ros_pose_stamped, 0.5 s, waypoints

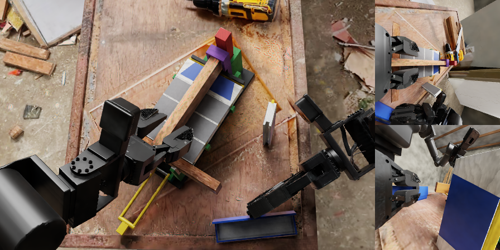R 249 -75 59, -21 97 -10, 23 -5 -97, 10. L 434 16 125, 48 -57 -67, -76 -65 0, 40. Camera 141 -52 849, 36 5 -93, -29 -94 -17
right_pose: {position: {x: 0.2486, y: -0.0748, z: 0.0589}, orientation: {x: -0.724, y: -0.159, z: -0.003, w: 0.671}}
right_gripper: {position: 0.0101}
left_pose: {position: {x: 0.4341, y: 0.0161, z: 0.1251}, orientation: {x: 0.827, y: -0.385, z: 0.371, w: 0.171}}
left_gripper: {position: 0.0398}

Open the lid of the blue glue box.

right_pose: {position: {x: 0.2516, y: -0.0764, z: 0.0601}, orientation: {x: -0.725, y: -0.157, z: -0.005, w: 0.670}}
right_gripper: {position: 0.0000}
left_pose: {position: {x: 0.4340, y: 0.0161, z: 0.1250}, orientation: {x: 0.828, y: -0.385, z: 0.371, w: 0.171}}
left_gripper: {position: 0.0400}
